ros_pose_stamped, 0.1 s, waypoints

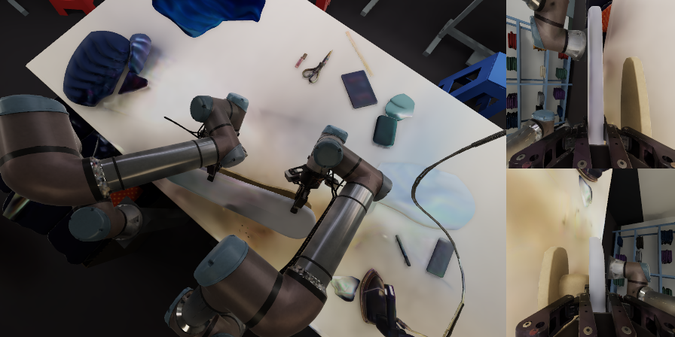R 505 -212 176, -79 -21 -58, -56 -15 82, 24. L 396 105 163, -78 -20 -59, 57 15 -81, 24. Camera 391 -103 974, 16 13 -98, 64 -76 0
right_pose: {position: {x: 0.5048, y: -0.2116, z: 0.1760}, orientation: {x: 0.703, y: -0.541, z: -0.280, w: 0.365}}
right_gripper: {position: 0.0241}
left_pose: {position: {x: 0.3960, y: 0.1049, z: 0.1632}, orientation: {x: -0.544, y: -0.705, z: 0.359, w: 0.279}}
left_gripper: {position: 0.0241}

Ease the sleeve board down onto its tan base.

right_pose: {position: {x: 0.4494, y: -0.2389, z: 0.1556}, orientation: {x: 0.617, y: -0.594, z: -0.355, w: 0.375}}
right_gripper: {position: 0.0004}
left_pose: {position: {x: 0.4247, y: 0.0965, z: 0.1448}, orientation: {x: -0.605, y: -0.599, z: 0.370, w: 0.372}}
left_gripper: {position: 0.0001}
